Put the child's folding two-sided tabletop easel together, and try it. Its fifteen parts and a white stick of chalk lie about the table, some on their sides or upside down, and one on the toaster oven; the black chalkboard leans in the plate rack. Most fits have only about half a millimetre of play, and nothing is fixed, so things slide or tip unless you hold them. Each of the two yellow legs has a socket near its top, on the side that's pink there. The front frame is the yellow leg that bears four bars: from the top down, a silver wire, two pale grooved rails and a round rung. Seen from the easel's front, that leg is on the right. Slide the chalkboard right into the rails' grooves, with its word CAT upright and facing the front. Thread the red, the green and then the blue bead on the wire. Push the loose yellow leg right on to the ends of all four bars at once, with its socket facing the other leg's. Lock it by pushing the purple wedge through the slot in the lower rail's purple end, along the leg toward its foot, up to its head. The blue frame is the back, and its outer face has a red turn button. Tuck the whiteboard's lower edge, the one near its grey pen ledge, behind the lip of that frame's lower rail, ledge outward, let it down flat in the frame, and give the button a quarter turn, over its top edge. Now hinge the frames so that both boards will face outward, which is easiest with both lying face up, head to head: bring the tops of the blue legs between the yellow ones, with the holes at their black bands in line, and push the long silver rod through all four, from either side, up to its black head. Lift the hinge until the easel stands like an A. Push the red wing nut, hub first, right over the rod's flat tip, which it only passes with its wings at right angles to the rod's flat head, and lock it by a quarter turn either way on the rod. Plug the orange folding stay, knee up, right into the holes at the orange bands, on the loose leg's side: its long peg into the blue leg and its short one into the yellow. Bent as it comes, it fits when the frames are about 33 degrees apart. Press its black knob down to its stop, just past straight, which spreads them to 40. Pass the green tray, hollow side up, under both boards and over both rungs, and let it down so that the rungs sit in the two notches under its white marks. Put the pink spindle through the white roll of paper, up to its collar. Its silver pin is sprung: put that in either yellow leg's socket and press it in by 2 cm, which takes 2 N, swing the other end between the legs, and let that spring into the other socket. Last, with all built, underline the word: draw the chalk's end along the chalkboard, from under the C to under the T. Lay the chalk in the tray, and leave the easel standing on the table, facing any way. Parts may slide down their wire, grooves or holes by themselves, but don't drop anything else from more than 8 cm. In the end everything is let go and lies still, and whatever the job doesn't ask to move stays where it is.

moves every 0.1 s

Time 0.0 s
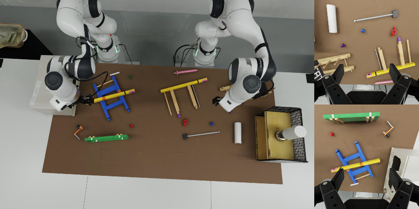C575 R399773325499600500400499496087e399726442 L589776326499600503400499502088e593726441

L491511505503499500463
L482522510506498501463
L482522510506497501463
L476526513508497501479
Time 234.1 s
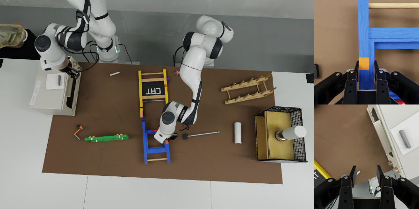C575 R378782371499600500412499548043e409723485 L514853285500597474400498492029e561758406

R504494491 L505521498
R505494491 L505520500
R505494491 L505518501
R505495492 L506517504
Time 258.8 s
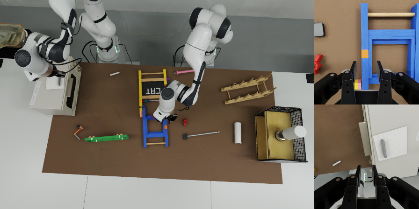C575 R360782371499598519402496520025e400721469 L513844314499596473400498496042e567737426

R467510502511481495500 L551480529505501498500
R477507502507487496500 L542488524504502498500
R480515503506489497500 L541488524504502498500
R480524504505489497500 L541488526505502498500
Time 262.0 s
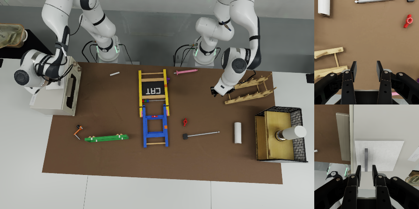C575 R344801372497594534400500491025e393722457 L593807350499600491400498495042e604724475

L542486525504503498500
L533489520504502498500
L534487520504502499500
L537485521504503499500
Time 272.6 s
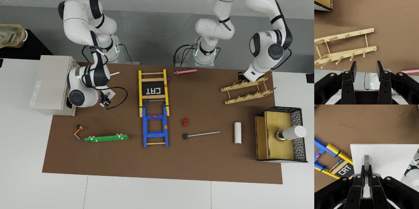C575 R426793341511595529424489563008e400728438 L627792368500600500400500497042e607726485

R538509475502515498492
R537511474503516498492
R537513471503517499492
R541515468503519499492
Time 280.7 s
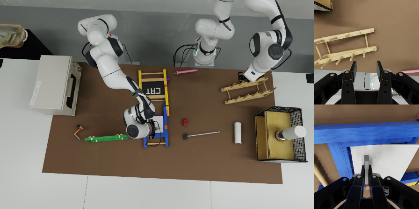C575 R496857306532593517495484599008e423770400 L627792367500600500400500497042e607726485

R501500501496498498492
R501500501497498498492
R501500501497498498492
R501500501497498498492
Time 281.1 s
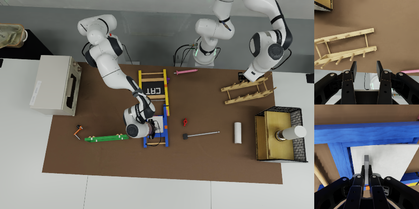C575 R496857306532593516495485599009e423769401 L627792367500600500400500497042e607726485

R501500501497498498492
R501500501498498499492
hold
hold
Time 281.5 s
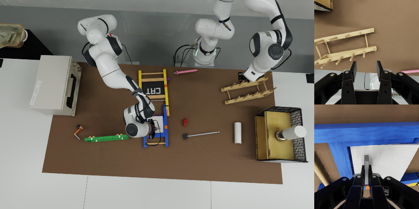C575 R496857306533593515494486599009e422768401 L627792367500600500400500497042e607726485

hold
hold
R501501501500500500514
R500501501500500500505
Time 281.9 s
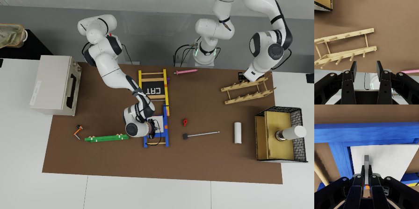C575 R496857306533593515493487599013e422767401 L627792367500600500400500497042e607726485

R500501501500500500505
hold
R499499498
R499499498
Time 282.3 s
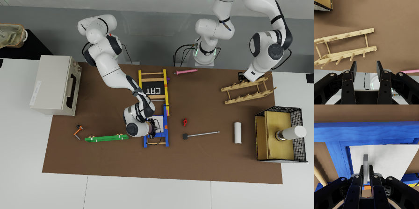C575 R496857307534593515493487599013e422767401 L627792367500600500400500497042e607726485

R499499498
R499499498
R499499498
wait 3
R501499497499500500500
R501498496498500500500
R501498494497500500500
R500499494496500500500
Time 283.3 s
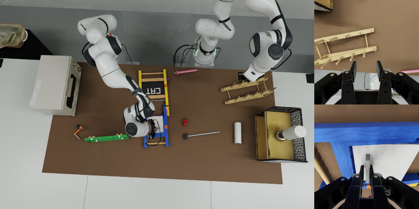C575 R497856305534593513494489599013e422767401 L627792367500600500400500497042e607726485

R500499494496500501500
R499500495496499501500
R499500495496499501500
R499501495495499501500
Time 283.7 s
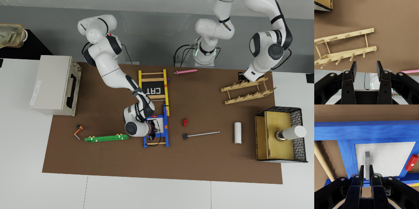C575 R497856303535593510494492599013e422767401 L627792367500600500400500497042e607726485

R498501497496499501500
R498502498497499502500
R498502499
R498502499
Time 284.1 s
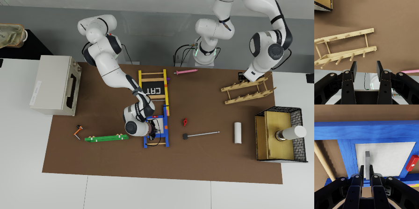C575 R497855303535593508494494600013e422766402 L627792367500600500400500497042e607726485

R498502499
R498502499
R498502499
R498502499
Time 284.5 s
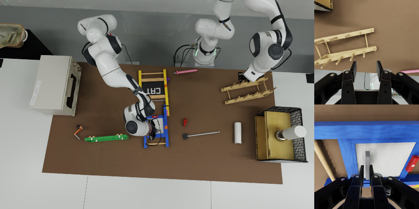C575 R497855303534594507494494600013e422766402 L627792367500600500400500497042e607726485

R498502499
R498502499
R498502500
hold
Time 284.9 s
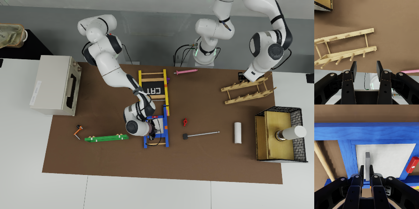C575 R497856302533594507494495600013e422765402 L627792367500600500400500497042e607726485

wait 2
R501499501
R501498501
R501498501500500499506
R501498501500500499506
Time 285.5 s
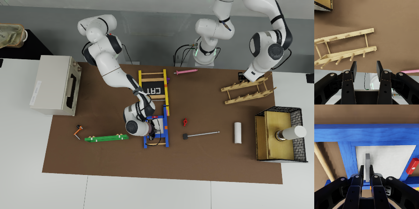C575 R496856302533594506494495600016e422765402 L627792367500600500400500497042e607726485

R501499501501500499506
R501499501
R501499501
R501499501
R501499501
R501499501
R501499501
R501499501
hold
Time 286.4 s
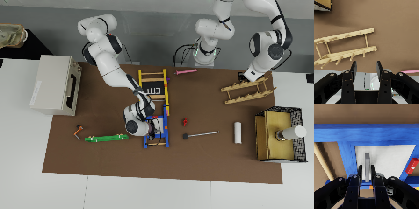C575 R496856302533594507494495600019e422765402 L627792367500600500400500497042e607726485

hold
R502487500
R502475499
R502463501499500501500
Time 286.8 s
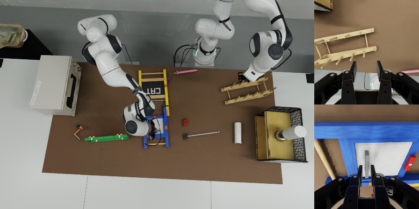C575 R496853302534594508493494600019e422764403 L627792367500600500400500497042e607726485

R501456503
R499462518498501508500
R496472531498501514500
R495485534497502516500
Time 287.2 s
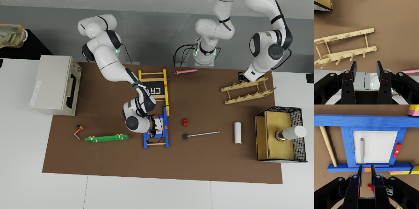C575 R497841306530595507491495600019e422758407 L627792367500600500400500497042e607726485

R490494539496502521500
R485499540495503525500
R484511538495503523500
R487519532495503518500
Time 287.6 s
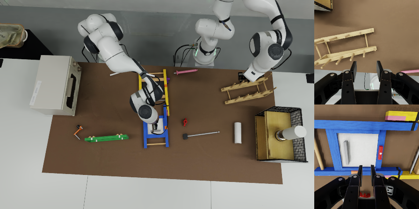C575 R497840318511599505492496600019e426751414 L627792367500600500400500497042e607726485

R489525526496503513500
R489525518495503509500
R491518509495503506500
R492514505495502505500
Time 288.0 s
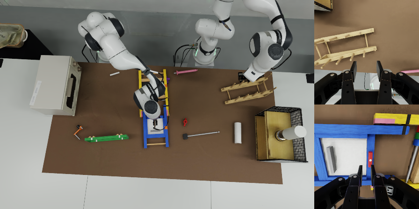C575 R496847324504600505492495600019e428749417 L627792367500600500400500497042e607726485

R494510504495502504500
R496510503495502504500
R497510503495502503500
R498509503495502503500
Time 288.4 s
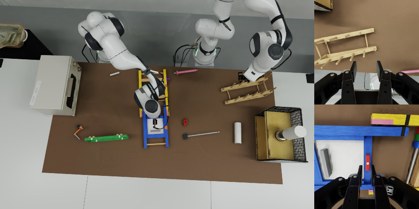C575 R495850326503600505493495600019e428748417 L627792367500600500400500497042e607726485

R497509502495502503500
R497509502495502503500
R497507501495502503500
R498505500495502503500
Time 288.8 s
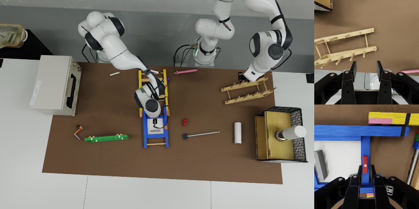C575 R495853327502600505493495600019e428748418 L627792367500600500400500497042e607726485

R498502499495502503500
R498500498495502503500
R498500497495501503500
R497500497495501503500
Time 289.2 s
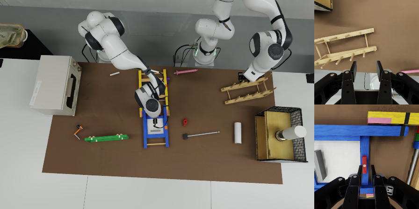C575 R495853328502600504493496600019e428748418 L627792367500600500400500497042e607726485

R497501497495501502500
R498501498496501502500
R499500499497501501500
hold
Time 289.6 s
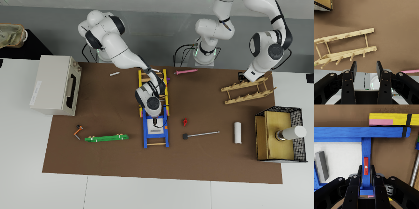C575 R495853327500600500494500600019e429747419 L627792367500600500400500497042e607726485

hold
hold
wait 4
R501505500
R501509500
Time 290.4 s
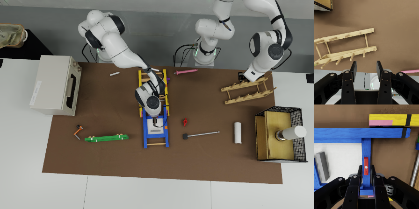C575 R494853327500600500494500600019e429747419 L627792367500600500400500497042e607726485

R501511500
R501512499
R501512498
R502513497
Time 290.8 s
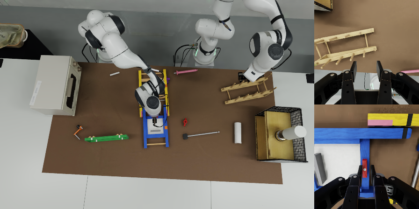C575 R494855328500600500494500600019e429747419 L627792367500600500400500497042e607726485

R502514497
R502511497
R502509497
R502506496
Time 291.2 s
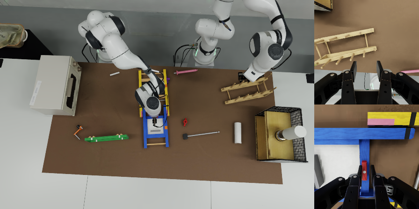C575 R494857328500600500494500600019e429748419 L627792367500600500400500497042e607726485

R502504496
R502504496
R502504496
R502504497
R502503497
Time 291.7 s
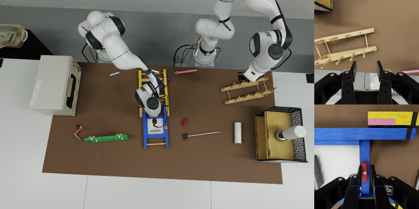C575 R494858328500600500494500600019e429748418 L627792367500600500400500497042e607726485

R502501497
R502500497
R502500498
hold
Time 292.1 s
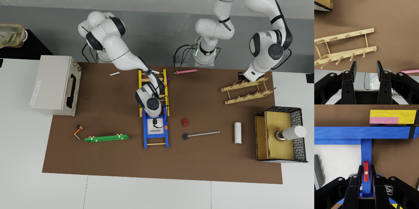C575 R494859327500600500494500600019e429749418 L627792367500600500400500497042e607726485

hold
hold
R500499501501500500480
R500499501501500500480
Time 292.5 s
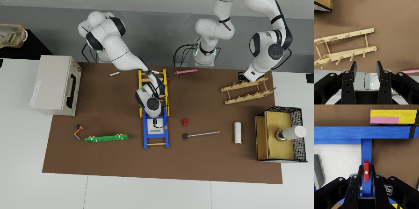C575 R494859327500600500494500600018e429749418 L627792367500600500400500497042e607726485

R500499501501500500481
R499501501501500500490
R499500501501500500490
R499500501501500500490
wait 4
R499502501
R500503501
R500503501500487500490
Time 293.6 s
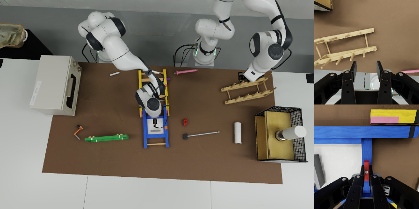C575 R495858327500600500493500600010e429749418 L627792367500600500400500497042e607726485

R500503501500474500490
R499503501500463500490
R499503501500459500490
R499503501500457500490
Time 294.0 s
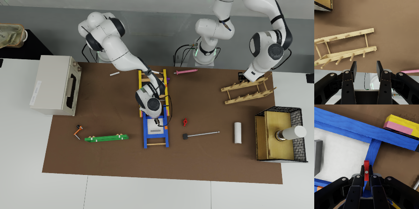C575 R495858326500600500466500594010e429749417 L627792367500600500400500497042e607726485

R499503501500456500490
R499503501500455500490
R499503501500454500490
R499503502500454500490
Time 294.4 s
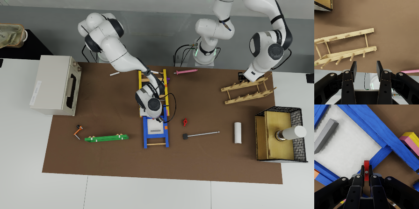C575 R495858326500600500429500571010e427750416 L627792367500600500400500497042e607726485

R499503502500455500490
R499503502500455500490
R499503502500455500490
R499503502500454500490
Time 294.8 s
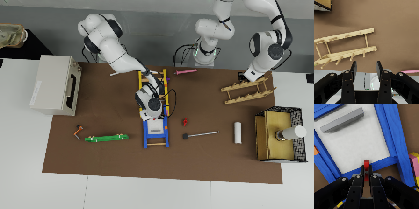C575 R495858326500600500404500528010e425750414 L627792367500600500400500497042e607726485

R499503502500454501490
R499503502500467501490
R499503502500480501490
R499503502500490501490
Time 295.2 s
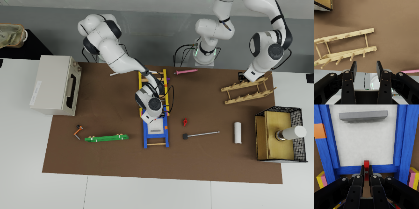C575 R495858326500600500400500499010e424751413 L627792367500600500400500497042e607726485

R498503502500494501490
R498503502500497500490
R498503502
R498503502
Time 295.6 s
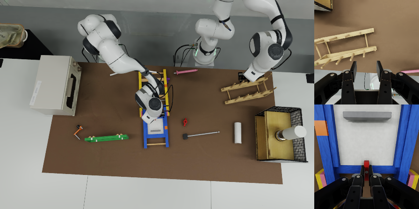C575 R495858326500600500400500493010e424751413 L627792367500600500400500497042e607726485

R498503502
R498503502
R498503502
R498503502
R499503502
R499503502
R499501502
R499500502
R499500502501501500514
R499500502501501500512
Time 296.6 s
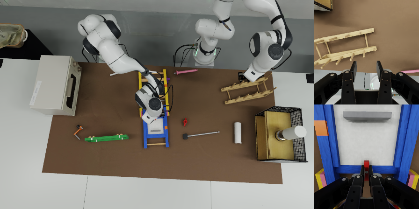C575 R495858326500600500400500493015e424751413 L627792367500600500400500497042e607726485

R499500502501501500512
hold
hold
hold
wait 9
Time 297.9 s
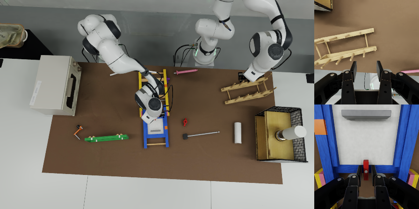C575 R495858327500600500400500494022e423751413 L627792367500600500400500497042e607726485

R500490500 L490507491500505500522
R500481500 L480514483500510499522
R500477500 L478516479500511499521
R502471499 L473521472500513499509
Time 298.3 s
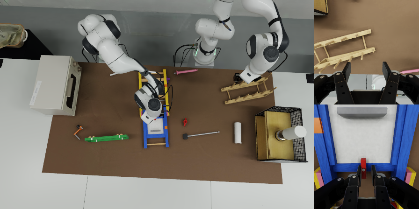C575 R493858327499600502400499495022e423750413 L623795365501600500400501505064e607726483

R505465497 L471523468501515500500
R506461497 L468524466501516500500
R507465497 L475520471501513500500
R504462495498498499533 L475520470501514500500
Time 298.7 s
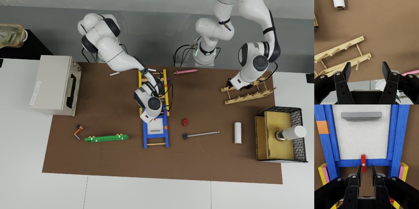C575 R493852327499600502400499495023e423748415 L614801358501600501402501519064e606724476

R501460492498498499533 L474519468501515500500
R498455490498498498532 L471520465500516500500
R499460491498498498519 L476515470500513499500
R493465487498498498507 L475516468501513499500
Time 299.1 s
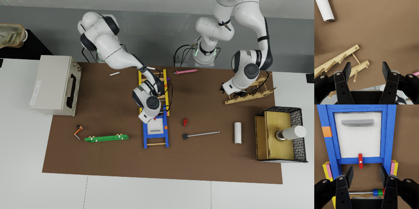C575 R490844325498600501400498497055e421747416 L607807351502600501406501533064e604723469

R488469482499497498500 L474517466501514499500
R483472478499497498500 L470519463501516499500
R487475480499497498500 L476516468501513499500
R489487481499497498500 L475517467501513499500
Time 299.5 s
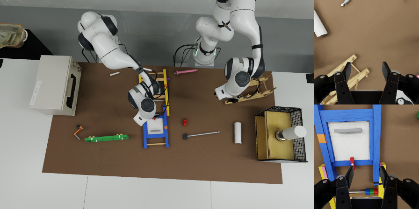C575 R483840321498600502400498497055e419746416 L599813344502600502411501546064e600723461

R491498481498497498500 L474518465500514499500
R490507480498497498500 L470520462500516499500
R494507482498497497500 L475517468501513499500
R498508482498497497500 L474518467501514499500
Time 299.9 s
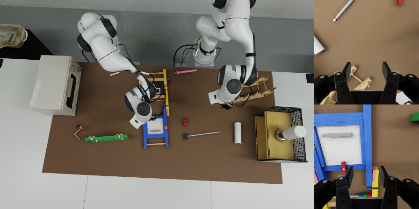C575 R478843318497600503400497497055e418747414 L591818337503600502418501558064e596724452

R502508483497497497500 L473519465501515499500
R504509484496496497500 L470520462500517499500
R506504485496496497500 L475517467500513499500
R507499487496497498500 L474518466501513499500
